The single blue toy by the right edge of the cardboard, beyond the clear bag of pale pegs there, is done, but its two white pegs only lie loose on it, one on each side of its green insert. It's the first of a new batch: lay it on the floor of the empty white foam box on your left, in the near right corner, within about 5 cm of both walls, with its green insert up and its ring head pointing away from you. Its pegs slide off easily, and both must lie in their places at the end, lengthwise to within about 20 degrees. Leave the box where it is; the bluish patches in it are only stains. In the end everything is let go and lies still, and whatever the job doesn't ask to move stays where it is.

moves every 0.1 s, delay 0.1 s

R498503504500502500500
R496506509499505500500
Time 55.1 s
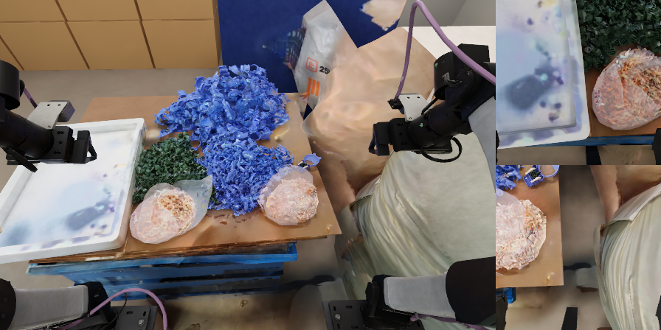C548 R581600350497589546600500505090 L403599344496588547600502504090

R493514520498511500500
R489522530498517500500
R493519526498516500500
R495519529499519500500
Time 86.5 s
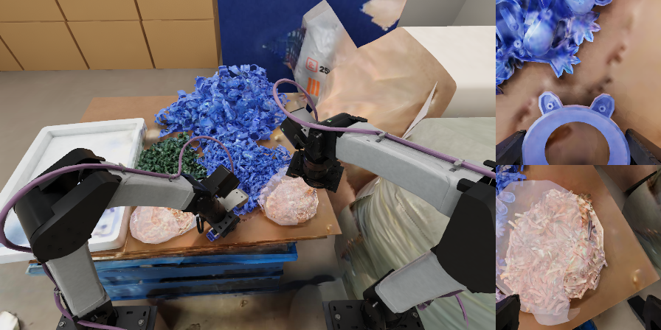C548 R544633355518591537590500457074 L484671343523595523570500429056

L498472500500498500500
L497456500500496500500
L492436502501491499500
L489422504502487498500
L473425504501483499500
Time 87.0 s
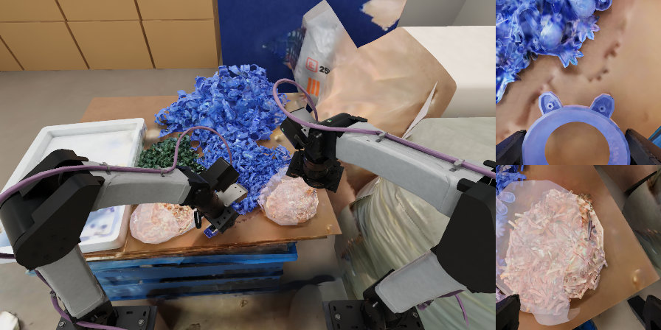C548 R544633355518591537590500457074 L483659344522594524573500432056

L457435502499480500500
L446458500497480502500
L444473498497482502500
L449481497498485501500
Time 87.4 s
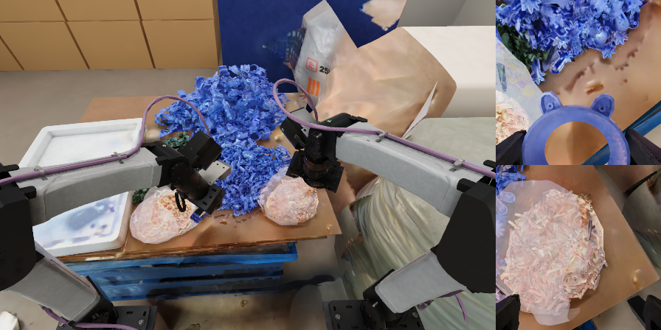C548 R544633355518591537590500457074 L470644346518594528585500447056

L464487496499490500500
L464490496499491500500
L462492498500491500500
L454493499500489500500
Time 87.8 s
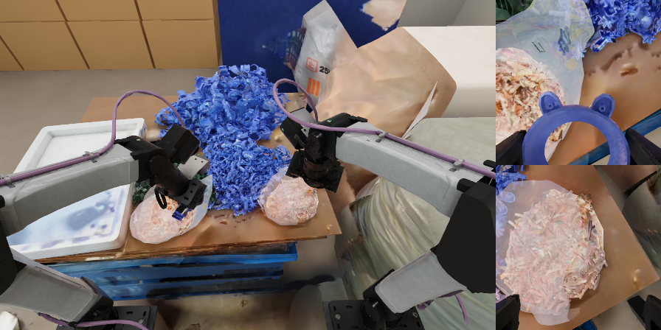C548 R544633355518591537590500457074 L459642347514595529590500456056

L466492498501493499500
L468491498501494499500
L466492498501494498500
L458493499501492498500
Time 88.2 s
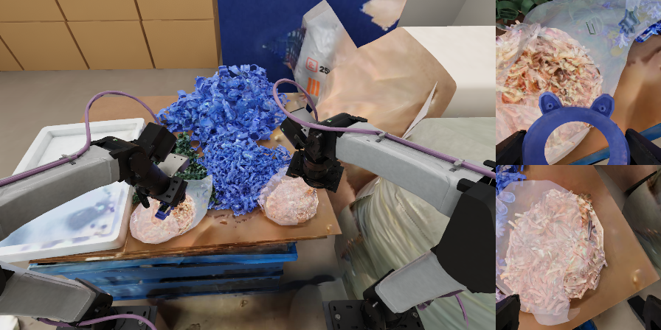C548 R544633355518591537590500457074 L447642348510595530594501466056

L468493497501495498500
L471493497501496498500
L469493498500495498500
L462493498500493498500
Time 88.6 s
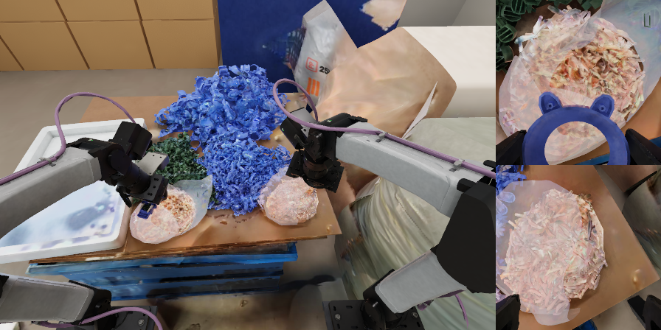C548 R544633355518591537590500457074 L433642348506595531597502476056

L471493498501495498500
L473493497501496498500
L470493498501496497500
L463493499501494497500
